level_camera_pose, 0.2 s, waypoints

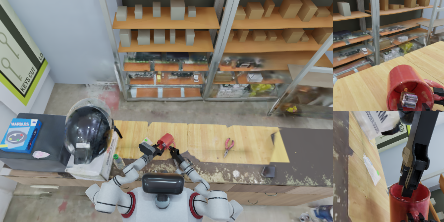R 42 1258 531, -59 11 80, 21 -93 29, 10. L -26 1251 535, 48 55 68, 81 0 -58, 35. Camera 1342, 1 83 55, 100 -1 0
R510814383441511580521407529010 L494813384548555568581500442035

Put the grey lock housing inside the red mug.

R512812386441514579531413539000 L491811381548555568582500442034
